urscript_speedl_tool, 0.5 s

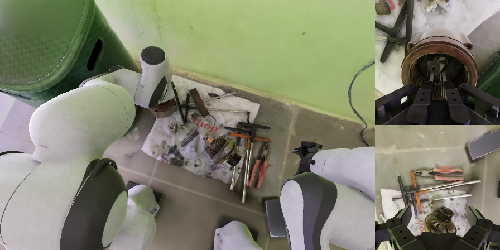R 326 586 -7, 1 100 3, -34 3 -94, 85. L -121 796 309, -7 100 1, -91 -6 -42, 9. Camera 921, 0 98 21, 100 0 0

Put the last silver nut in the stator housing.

speedl(in_tool([0.000, 0.000, 0.000, 0.00, 0.00, 0.00]), a=5) # right
rq_move(0) # right
speedl(in_tool([0.002, -0.002, 0.032, 0.00, 0.00, -0.01]), a=5) # left
rq_move(255) # left
